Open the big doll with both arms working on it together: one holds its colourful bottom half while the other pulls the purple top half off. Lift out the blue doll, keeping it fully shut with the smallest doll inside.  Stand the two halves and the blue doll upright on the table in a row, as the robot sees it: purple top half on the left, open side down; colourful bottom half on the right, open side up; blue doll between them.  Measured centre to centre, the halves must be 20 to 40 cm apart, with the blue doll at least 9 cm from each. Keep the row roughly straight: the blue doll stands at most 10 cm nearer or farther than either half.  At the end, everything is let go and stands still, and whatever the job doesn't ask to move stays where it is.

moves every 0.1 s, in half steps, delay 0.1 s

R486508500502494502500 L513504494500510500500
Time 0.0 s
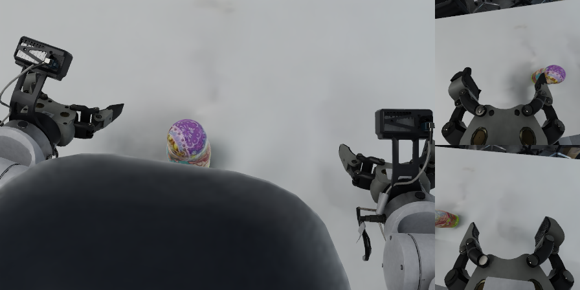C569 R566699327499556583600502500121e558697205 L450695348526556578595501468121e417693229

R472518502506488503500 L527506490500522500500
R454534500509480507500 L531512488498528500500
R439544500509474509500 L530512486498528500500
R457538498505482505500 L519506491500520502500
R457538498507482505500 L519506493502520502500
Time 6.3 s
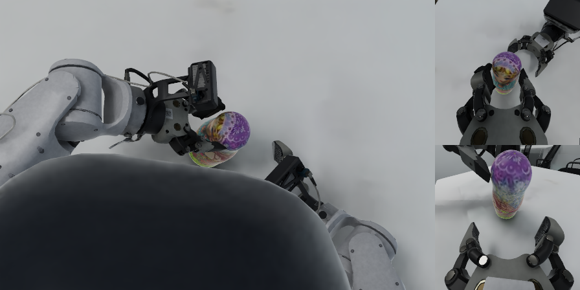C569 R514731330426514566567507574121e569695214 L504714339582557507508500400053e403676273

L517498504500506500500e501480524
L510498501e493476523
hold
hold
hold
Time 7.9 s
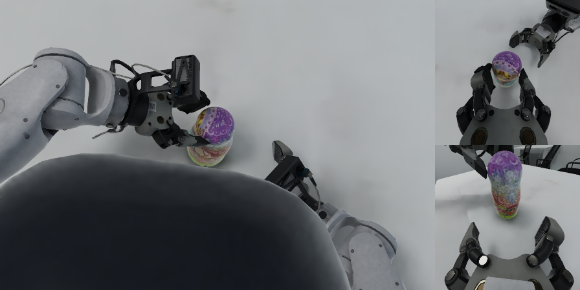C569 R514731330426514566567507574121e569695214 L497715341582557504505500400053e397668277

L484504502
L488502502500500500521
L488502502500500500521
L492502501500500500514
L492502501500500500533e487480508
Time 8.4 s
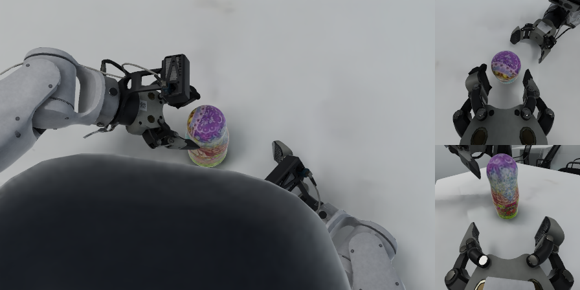C569 R514731330426514566567507574121e569695214 L494715342582557504505500400073e394665278

L490502499500500500531e485476510
L488502502500500502519
hold
hold
hold
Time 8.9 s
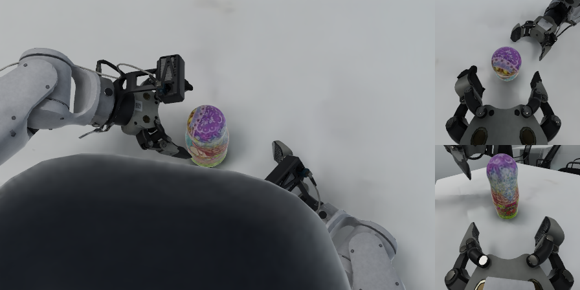C569 R514731330426514566567507574121e569695214 L492716342582557504505500400104e393663279

L512502498
L524506499
L536510499500502500492
L540512501500502500492
L536510501500500500483
L528508500500500500487e514492514
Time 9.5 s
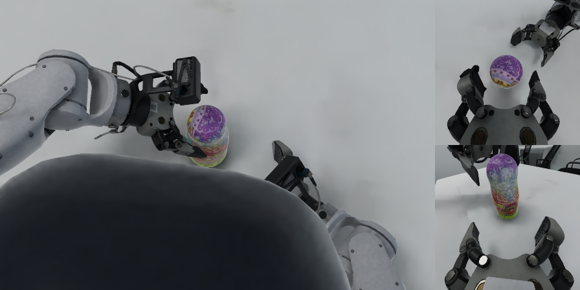C569 R514731330426514566567507574121e569695214 L499718342582557504505500400095e397664281

L514504500500500500460e506490511
L504502499500500500466
L502500500500500500479
L502500500500500500482
L500500498500500500482
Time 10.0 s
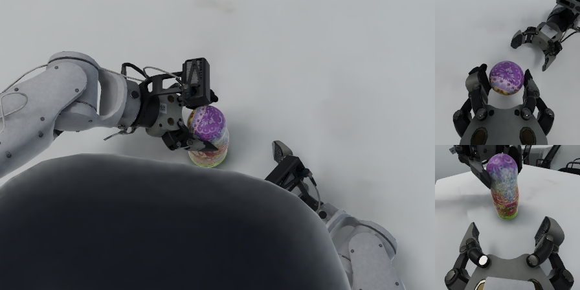C569 R514731330426514566567507574121e569695214 L501719342582557504505500400071e398663283

L500500498500500500482
L502490500
L502482498
L513472494
L525468491
L525476491
L519486493e501490510
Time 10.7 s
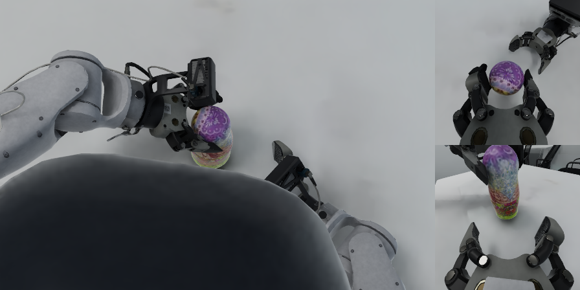C569 R514731330426514566567507574121e569695214 L504715340581558504506499400071e398662283

L516492496e501490510
L511494494
L508494497
L504494499
L504496499
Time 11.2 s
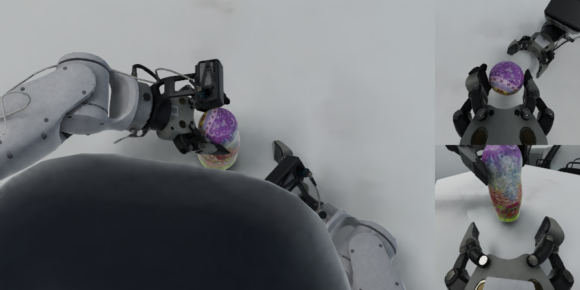C569 R514731330426514566567507574121e569695214 L506714339582558504505499400071e398662284

L504496499
L504494499
L502496502
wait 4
R493502507
R484506514
R467508527500498502495
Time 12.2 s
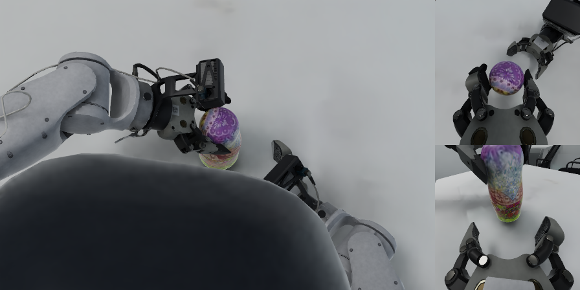C569 R513731331426515566567507574121e569695215 L507714339582558504505500400071e398661284

R456508534500498502495
R456502536500500500487
R462498531500500500490
R473498524500500500483e492498529
R478500519500500500488e497496525
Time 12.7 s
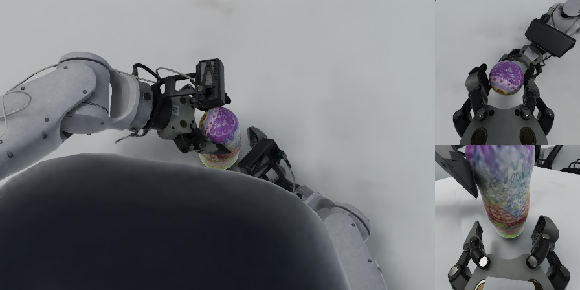C569 R504732339426514566567508574105e563696223 L507714339582557504505500400071e398661284

R489500510500498500461
R496500503500500500467 Le497492505
R500500500500500500479 Le497492505
R500500498500500500484
R500500498500500500484
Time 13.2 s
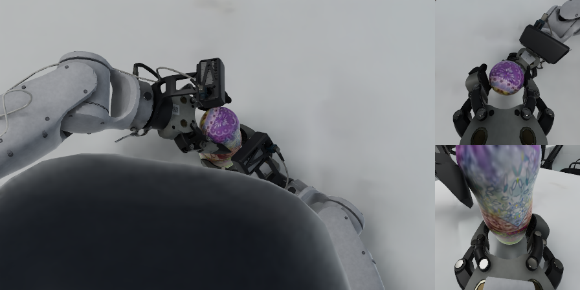C569 R502732341426514566567508574080e563696226 L507714339582557504505500400071e398660285

R498500498500500500484
L500490498
L500478498
L502458500
R504504499 L504442499
L500444502
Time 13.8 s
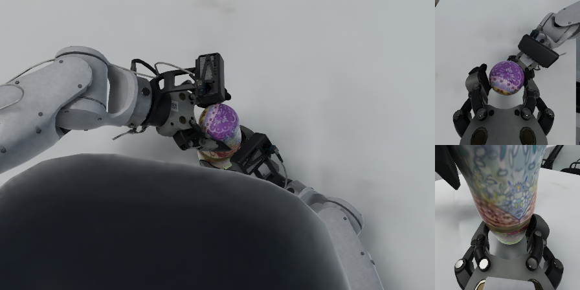C569 R502733340426514566567508574080e563696226 L507708339582557504505499400071e397659285

L497454505
R500496502 L499462504
L498470502
L496478503
L496482503
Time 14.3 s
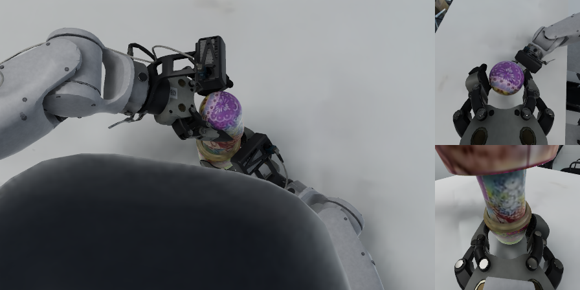C569 R502733340426514566567508574080e563696226 L507698339582557504505499400071e395655286

L498484502
L498486502
L498488502
L498488502
L498486502
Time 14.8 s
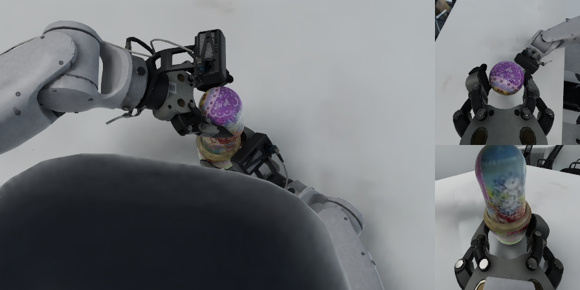C569 R502733340426514566567508574080e563696226 L507694339582557504505499400071e394654287

L496492503
L497498505
L498502502
hold
hold
L498502502
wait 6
R500502500 L482500502
R500506500 L466500505
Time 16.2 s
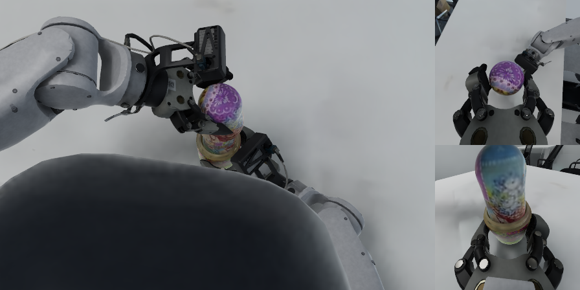C569 R502732340426514566567508574080e563696226 L506692339582557504505500400071e393653287

R500506500 L445500510
R500506500 L435498511
R498504500 L437500513
R498506500 L439510512500496500490
R498504500 L435520511500492500490
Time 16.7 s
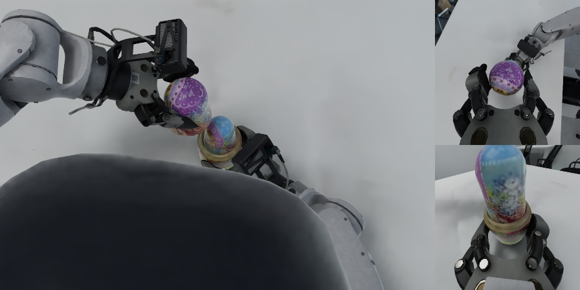C569 R503734340426514566567508574080e563696226 L493692342582557504505500400071e386650283

R498504500 L429526512500488500490
R498502498 L458516504500494500490
R496504499 L462524503500492500490
R498504498 L455534508500486498490
R498506498 L439548510498480500490
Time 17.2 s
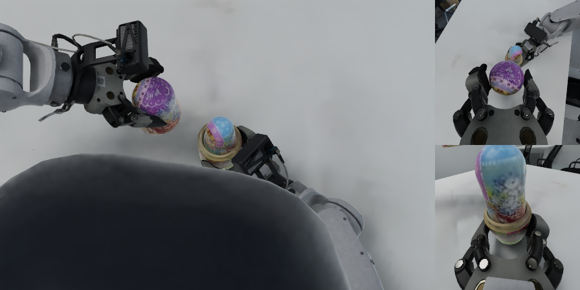C569 R503734341426514566567508574080e563696226 L480698345581557512514500401071e379649277

R498504500 L464530503498488500490
R498504500 L464528501498490500490
R498504498 L454534506500486500490
R498504498 L439550508500482502490
R498504498 L464532503500490500490
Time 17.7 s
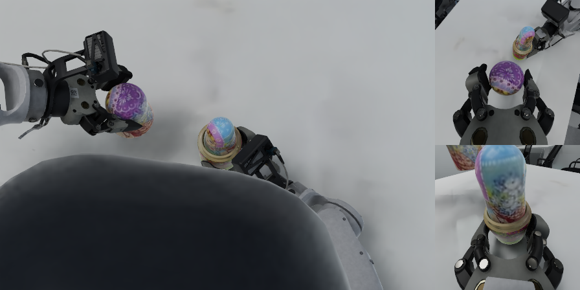C569 R503735340426514566567508574080e563695227 L468707347579557523527500404071e374649271

R498504500 L464532503498490500490
R496504501 L455536508500484500490
R496504499 L439550510498480502490
R498504498 L464532501498490500490
R498504498 L464534501498490500490
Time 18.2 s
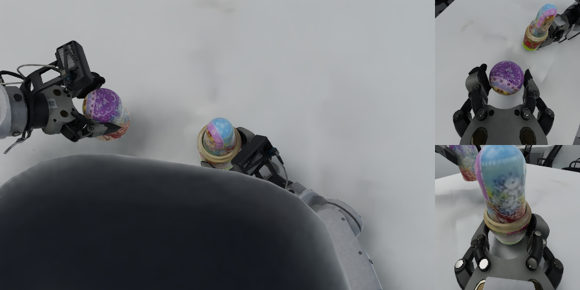C569 R502735341426514566567508574080e563695227 L457716349575557532539500408071e371649266

R498504500 L454542506500484500490
R498504500 L446550505498482502490
R498504500 L467532498498490500490
R498504498 L482530498
L484534500500496500490
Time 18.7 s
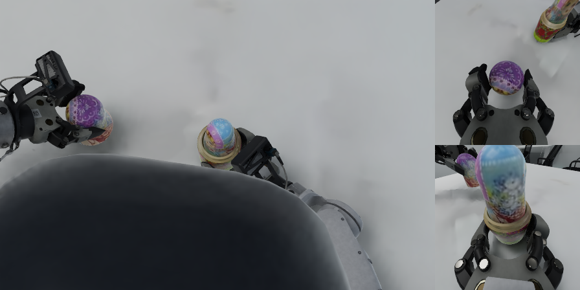C569 R502736341426514566567508574080e563695227 L447724351572557540549500413071e370650263

R498504500 L488536498
R498504500 L492530497
L496520499498498500490
R500502500 L499516496
L501516496
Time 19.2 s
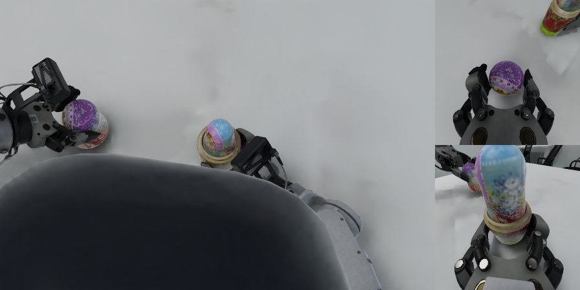C569 R502737341426514566567508574080e562695227 L445730352570557542551500414071e372652264

R500504500 L499518496
L499518496
R500502500 L501516496
R498502500 L501514496
R498502498500500500528 L501510496500502500525
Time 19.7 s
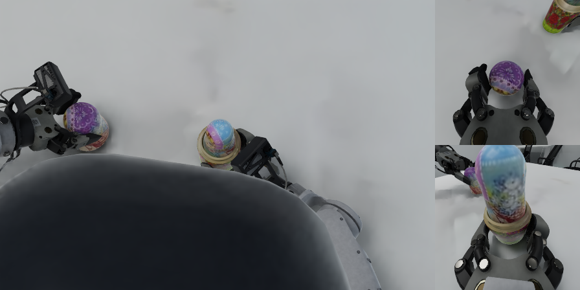C569 R502737341426514566567508574080e562695228 L444733352570557542552500414071e373654264

R500502498500500500528 L501506496500502500525
R500502500500500500521 L503504495500500500519
L503502495
L503502495
L501502496
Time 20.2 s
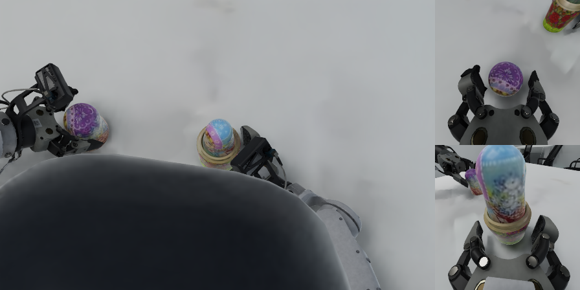C569 R502737341426514566567508574107e562695228 L444734352570557543552501414095e373654264

L499502496
hold
hold
R511498490 L500482500
R522494481 L500466500
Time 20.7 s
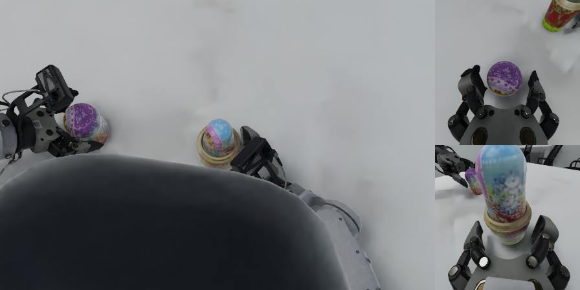C569 R502737340426514566567508574107e563695227 L445734351570558542551500414095e373654264

R531494474 L501444504
R534494471 L501428506
R533494473 L501428506
R533492475 L520438499
R533490473 L542442494
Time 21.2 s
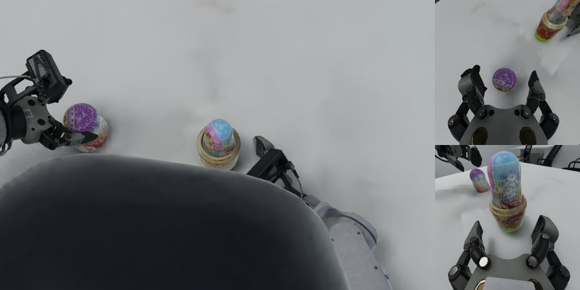C569 R509735334426514566567508574107e567695221 L445721351570558542552500414095e369648262

R531490474 L553444491
R527492478 L557462488
R524490481 L567480485
R524488481e530490482 L574486482
R515492488e525492491 L551490487
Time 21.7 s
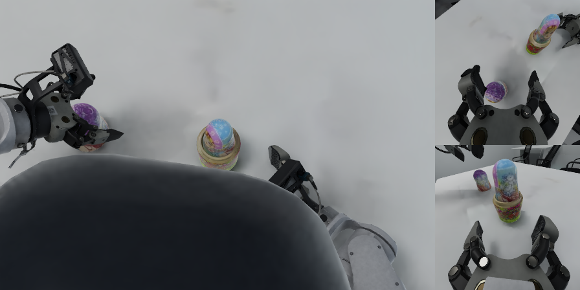C569 R515732329426514566567508574107e572694214 L459713347569558543552500415095e369647263

R513494488 L549492487e513524504
R512488486 L559494486e519532505
R516486484 L578488477
R513492490 L547492488
R511492490 L547492488
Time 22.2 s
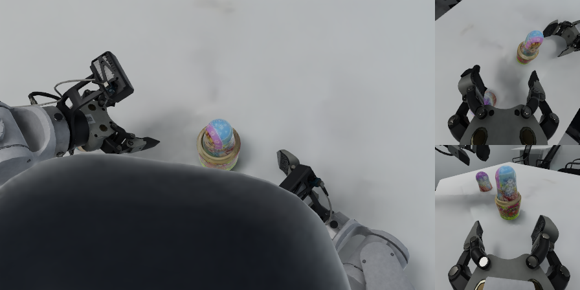C569 R518730326426514566567507574107e577693211 L473711343570558542552500414095e373653265

R515486488 L559492488
R516482488 L578488477
R511490492 L549490487
R511490490e520490495 L541492490
R511490490e523488493 L541494492
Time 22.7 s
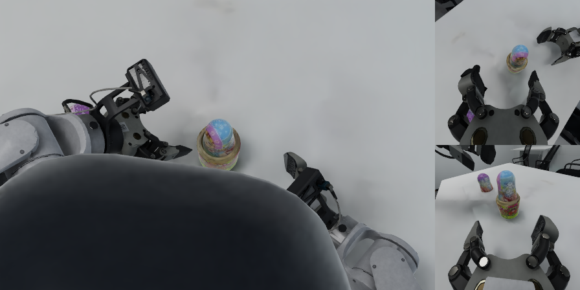C569 R521727324426514566567508574107e579691208 L486710340570558542552500414095e378658268

R511490488 L546492486
R507492491 L537494491
R507494493 L529494494
R507494495 L522494495
R507494495 L518496496e512514498
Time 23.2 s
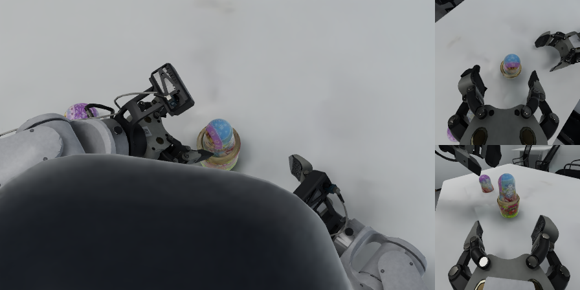C569 R523725322426514566567508574107e582690207 L494709338570558542552500414095e383662270

R507494495 L516496498e512514498
R507492495 L516496498
R507492493 L514496498
R507492493 L514496498
R507494495 L514496498
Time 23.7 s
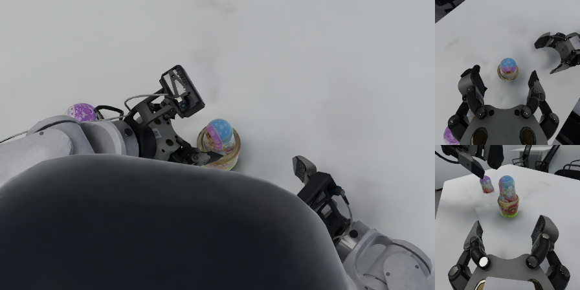C569 R524723321426514566567507574107e584689205 L498708337570558542552500414095e385664271

R506496497 L510496499
L504498499
hold
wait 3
L509512505500500498495
L517526510500500498495
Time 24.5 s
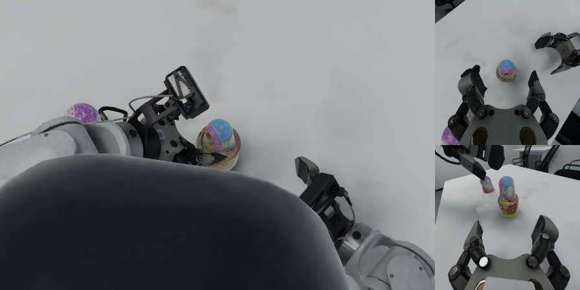C569 R525722321426514566567508574107e584688205 L499709337570557542552500414094e386665271

L524548515498500500487
L530558516498500502489
L526548515500500500479
L519534509500500500484
L507518507500500500460
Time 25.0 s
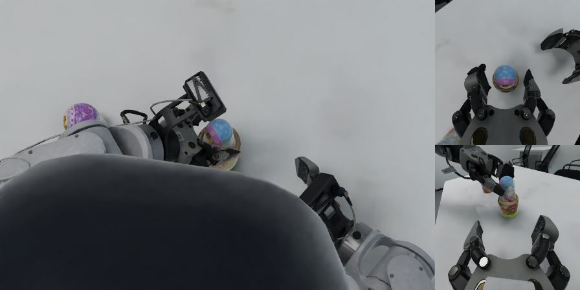C569 R525722321426514566567508574107e584688205 L506719340570557542552500414071e393669273

L502506502500500500466
L498500502500500500479
L500500502500500500483
L500500502500500500483
L498500502500500500483
L498490500
L500480500
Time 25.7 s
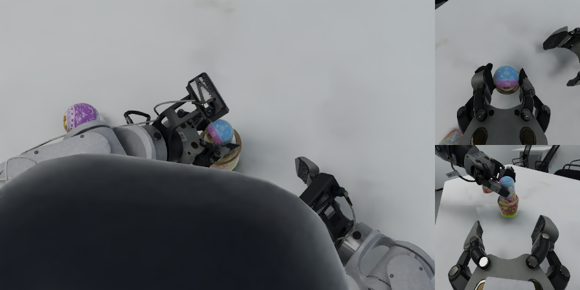C569 R525722321426514566567508574107e584688205 L506720341570557542551500414051e395670273

L500464502
L501456504
L499444504
L499436504
L501444506e496496503
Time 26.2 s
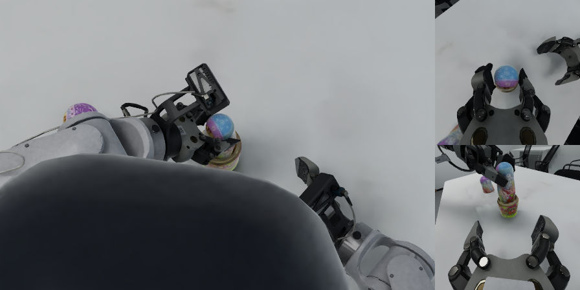C569 R525722321426514566567508574107e584688205 L506711340570558541551499414051e393668274

L501456504e500500500
L502478500
L502492498
hold
hold
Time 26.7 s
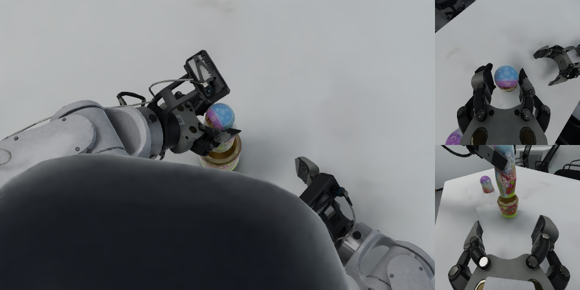C569 R525722321426514566567508574107e584688205 L506704341570557542551500414051e392667275

L484498504
L471498506
L447500511
L433498511
L439500512
L443508512
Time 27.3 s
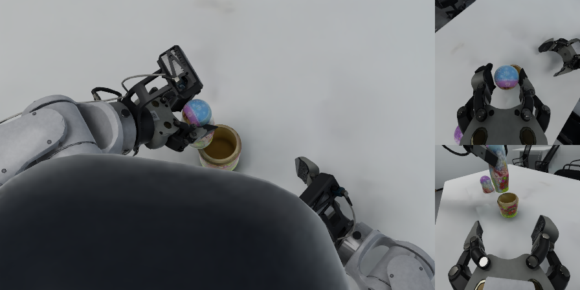C569 R525722321426514566567508574107e584688205 L496704343571557542551500414051e385664272

L439516508
L431522513
L441538512
L453550508
L458556506e495512480
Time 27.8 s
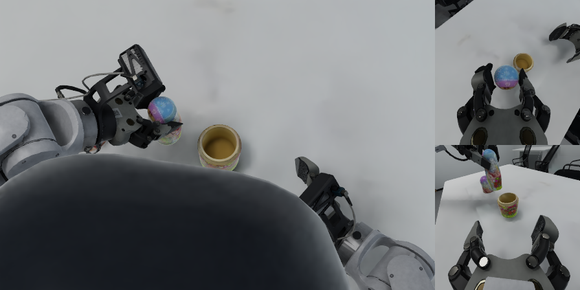C569 R525722321426514566567508574107e584688205 L482709345571556542551500414051e378660267

L474536502e500512486
L484530502
L492528503
L490534501
L494528497
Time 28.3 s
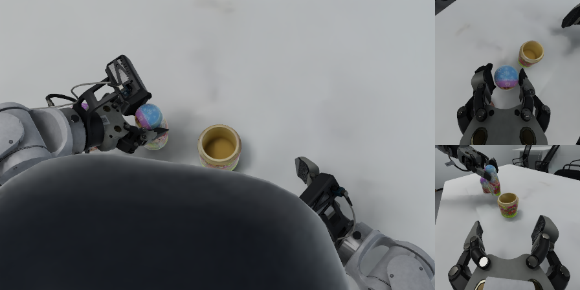C569 R525722321426514566567508574107e584688205 L476718346570557543552500414051e378662264

L495520497
L498518498
L500516498
L500518498
L500516498
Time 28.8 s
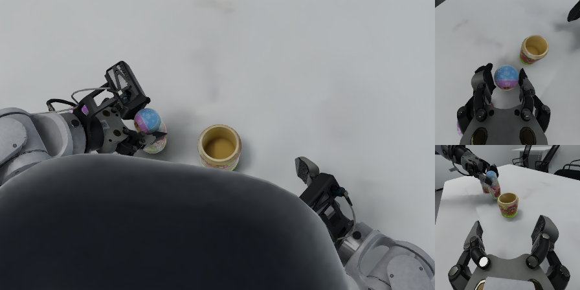C569 R525722321426514566567508574107e584688205 L475723346570557543552500414051e379663264

L500516498
L499512496
L501508496498500500529
L502506498500500500529
L500504498500500500522
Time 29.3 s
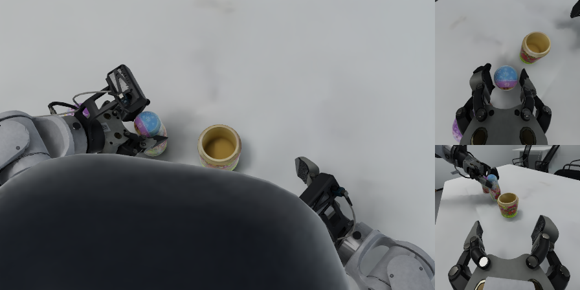C569 R525722321426514566567508574107e584688205 L475725346570557542552500414065e380664264

L500504498498500500506
L500504498
hold
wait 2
L493488495
L487474492
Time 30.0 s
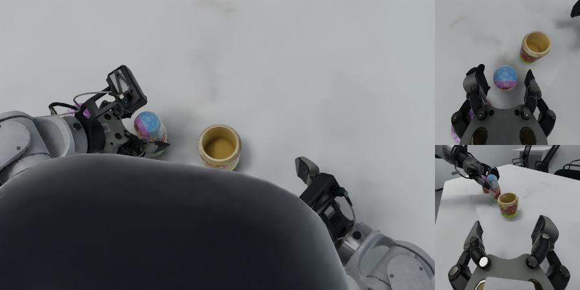C569 R525722321426514566567508574107e584688205 L475725346570557542551499414079e379663264

L474448487
L464428485
L459418483
L459420481
L470440484
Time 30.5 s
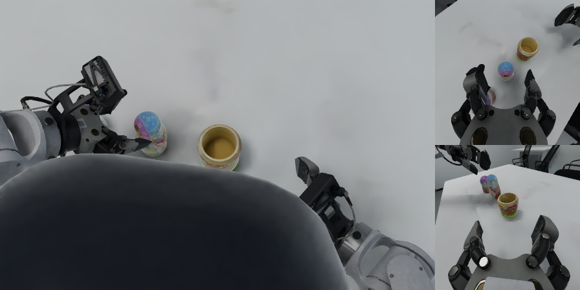C569 R525722321426514566567508574107e584688205 L468710342571557541551499414079e371654260

L479460491
L491480493
L496492499
hold
hold
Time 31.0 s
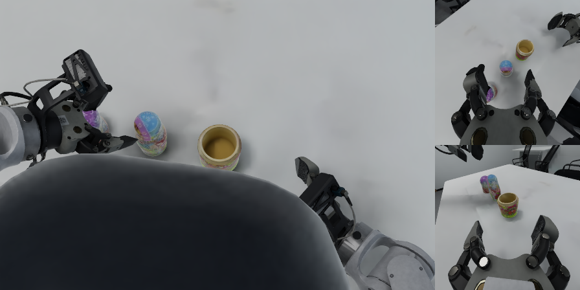C569 R525722321426514566567508574107e584688205 L465703340571557542551499414079e367647258

hold
hold
hold
hold
hold
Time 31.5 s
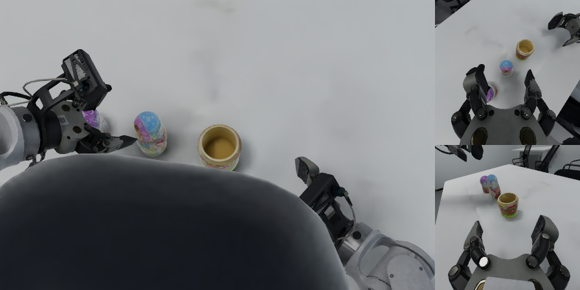C569 R525722321426514566567508574107e584688205 L465703340570557542551499414079e367647258

hold
hold
hold
hold
hold
